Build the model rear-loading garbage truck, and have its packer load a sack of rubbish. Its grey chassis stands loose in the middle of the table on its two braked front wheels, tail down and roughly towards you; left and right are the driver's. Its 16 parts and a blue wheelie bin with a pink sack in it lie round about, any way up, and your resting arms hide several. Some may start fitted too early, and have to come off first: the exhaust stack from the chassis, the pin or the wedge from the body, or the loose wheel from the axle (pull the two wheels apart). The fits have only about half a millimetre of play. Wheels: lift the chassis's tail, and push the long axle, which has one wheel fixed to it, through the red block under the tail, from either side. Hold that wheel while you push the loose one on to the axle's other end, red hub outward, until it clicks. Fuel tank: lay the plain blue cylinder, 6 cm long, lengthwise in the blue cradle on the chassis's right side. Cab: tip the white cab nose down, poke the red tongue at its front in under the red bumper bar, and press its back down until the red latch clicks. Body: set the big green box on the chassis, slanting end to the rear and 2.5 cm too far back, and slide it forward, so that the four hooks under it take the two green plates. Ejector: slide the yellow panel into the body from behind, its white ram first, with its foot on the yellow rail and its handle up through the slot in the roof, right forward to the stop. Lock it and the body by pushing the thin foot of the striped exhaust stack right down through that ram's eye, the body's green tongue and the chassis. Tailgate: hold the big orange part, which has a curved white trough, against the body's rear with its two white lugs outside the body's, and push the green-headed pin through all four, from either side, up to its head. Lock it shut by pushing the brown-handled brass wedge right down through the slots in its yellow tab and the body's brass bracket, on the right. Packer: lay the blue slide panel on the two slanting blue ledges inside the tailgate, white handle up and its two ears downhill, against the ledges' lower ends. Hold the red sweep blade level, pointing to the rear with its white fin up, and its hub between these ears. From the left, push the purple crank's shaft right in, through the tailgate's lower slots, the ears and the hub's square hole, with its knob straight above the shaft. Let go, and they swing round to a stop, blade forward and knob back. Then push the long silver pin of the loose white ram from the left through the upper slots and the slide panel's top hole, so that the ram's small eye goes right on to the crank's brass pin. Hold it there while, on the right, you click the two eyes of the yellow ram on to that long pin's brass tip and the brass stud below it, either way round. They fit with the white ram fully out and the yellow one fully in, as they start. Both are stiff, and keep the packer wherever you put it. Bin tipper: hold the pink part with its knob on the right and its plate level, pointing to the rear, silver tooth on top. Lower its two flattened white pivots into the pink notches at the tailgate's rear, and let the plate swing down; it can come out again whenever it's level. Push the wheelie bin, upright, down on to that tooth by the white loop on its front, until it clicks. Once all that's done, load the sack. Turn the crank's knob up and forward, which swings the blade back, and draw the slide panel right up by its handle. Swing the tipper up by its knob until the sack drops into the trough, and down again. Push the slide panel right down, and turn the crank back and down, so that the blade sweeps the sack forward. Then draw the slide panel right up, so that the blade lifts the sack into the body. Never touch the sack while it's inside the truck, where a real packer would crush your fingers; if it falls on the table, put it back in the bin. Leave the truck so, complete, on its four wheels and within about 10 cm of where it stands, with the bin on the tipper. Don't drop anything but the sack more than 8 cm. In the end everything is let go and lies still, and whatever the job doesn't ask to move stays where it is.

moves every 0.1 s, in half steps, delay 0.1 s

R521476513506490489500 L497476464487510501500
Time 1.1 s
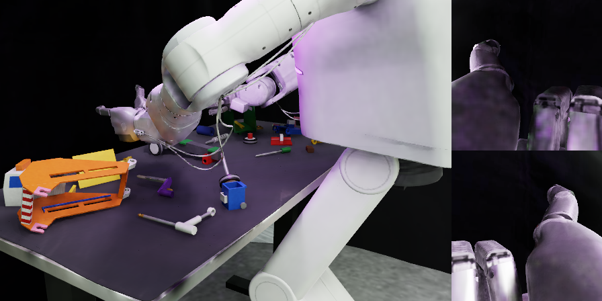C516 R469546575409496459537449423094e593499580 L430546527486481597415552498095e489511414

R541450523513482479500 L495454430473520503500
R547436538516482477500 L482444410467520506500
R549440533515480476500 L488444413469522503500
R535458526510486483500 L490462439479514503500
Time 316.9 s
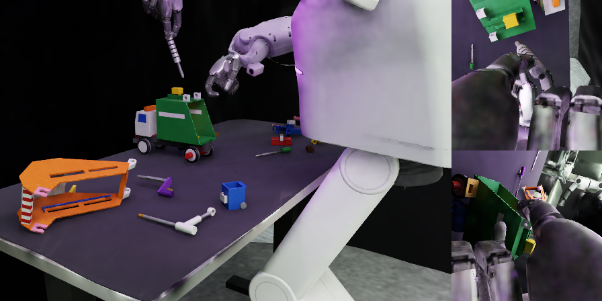C516 R494543562504554416576444467025e592488584 L456503551479597509507493599016e491444453

L491500504498514536490
L497502503498514536490
L493512505500508524490
L489520505501504513490
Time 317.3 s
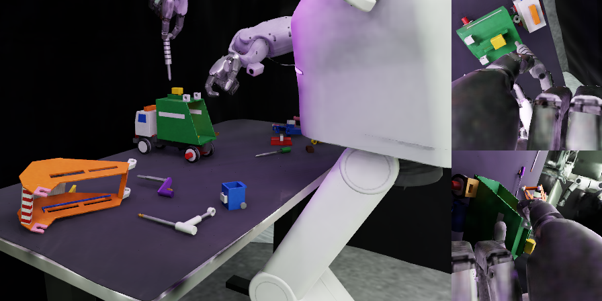C516 R494543562503554416576444467025e592488584 L455504552457590511517496598016e493441453

L486526504500504509490
L488526503500504509490
L488524503500504509490
L493516503
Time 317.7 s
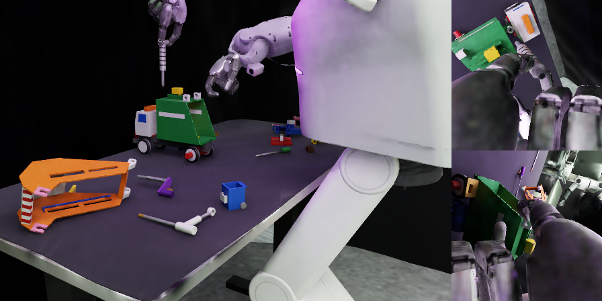C516 R494543562503554416576444467025e592488584 L452509552452587512520498598016e492442455

L495518502
L492524501
L490528502
L490526502
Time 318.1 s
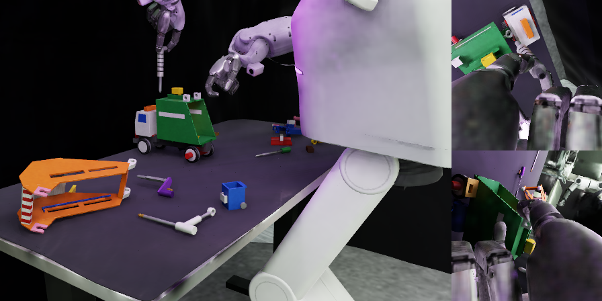C516 R494543562503554416576444467025e592488584 L450514553451586512520498598016e492445456

L492528501
L494524501
L496524502
L498526501
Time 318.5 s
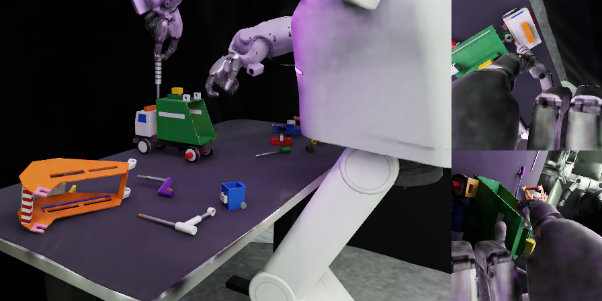C516 R494543562503554416576444467025e592488584 L449519553451586512520498598016e491448457

L500528500
L500526500
L503524501
L500520500
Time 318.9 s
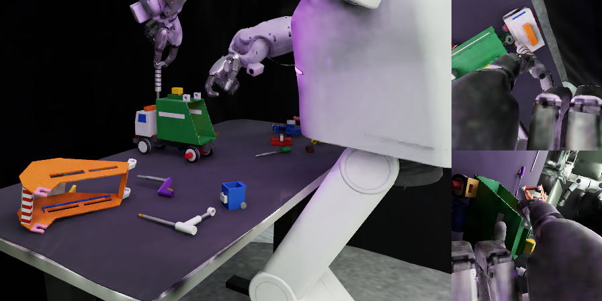C516 R494543562503554416576444467025e592488584 L449524553451586512520498598016e490450458

L500518500
L500516500
Re496490502 L500516500
Re496490502 L500514500
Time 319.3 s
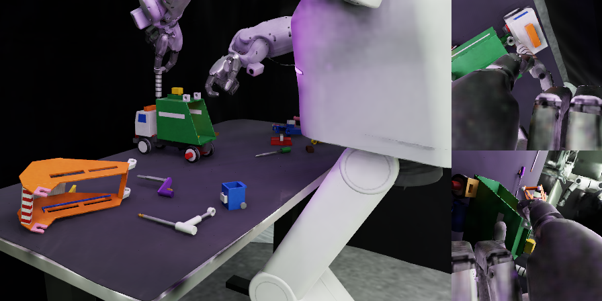C516 R494543561504554416576444467025e592488584 L449528553451586512520498598016e490452459

L500510500
L500510500e494514496
L500510500e491514495
L500510500
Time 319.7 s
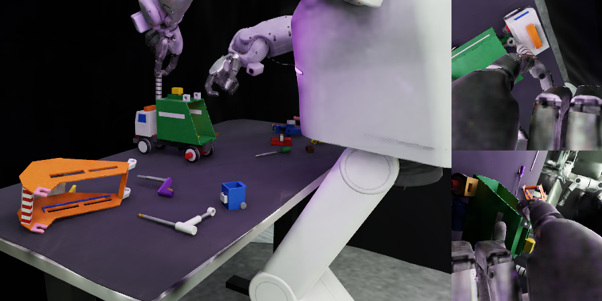C516 R494543562503554416576444467025e592487584 L449530553451586512521498598016e489454459

L500508500
L500508500
L500508500
L500508500
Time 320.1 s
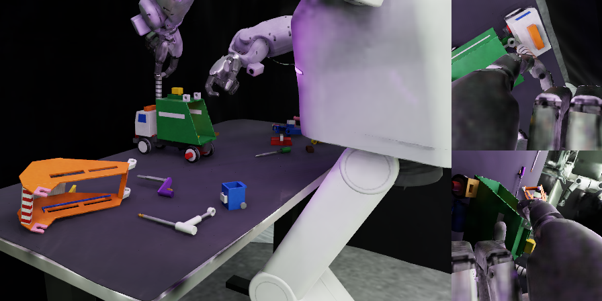C516 R494543562504554416576444467025e592487584 L449531553451587512520498598016e489455459

L500508500
L500508500
L500508500
L500508500
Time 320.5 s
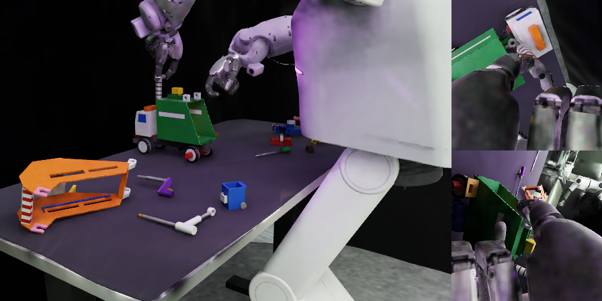C516 R494543562503554416576444467025e592486584 L449533553451586512520498598016e489456459

L500508500
L500508500
L500506500
hold
